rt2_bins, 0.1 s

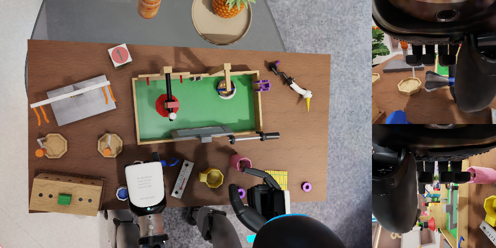R 166 -62 343, 67 72 -17, -67 69 26, 35, tips -30 -70 206, -29 -123 216, -11 -72 124, 12 -75 124, 33 -86 130. L 179 114 214, 33 -16 -93, 94 16 31, 14, tips 3 86 197, 4 118 204, 10 76 122, 32 81 120, 54 87 122. Camera 314 189 1016, -4 -18 -98, 3 -98 18

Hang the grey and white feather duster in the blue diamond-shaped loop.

0 128 128 128 128 128 128 176 128 128 128 128 128 128 128 128 128 128 128 128 128 128 128 128 128 128 128 128 128 255 128 128 128 128 128 128 128 128 128 128 128 128 128 128 128
